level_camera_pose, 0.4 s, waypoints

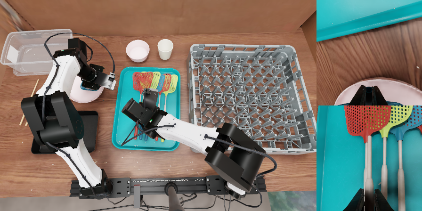R -70 719 252, -19 78 60, 95 30 -8, 8. L -257 716 363, 17 98 14, -30 19 -94, 8. Camera 793, 0 94 33, 100 1 0
R483680313481578560595530492008 L436679341517598514470519406008

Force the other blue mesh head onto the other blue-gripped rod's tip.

R488665314458570558584554496000 L451669343535588532466544417000
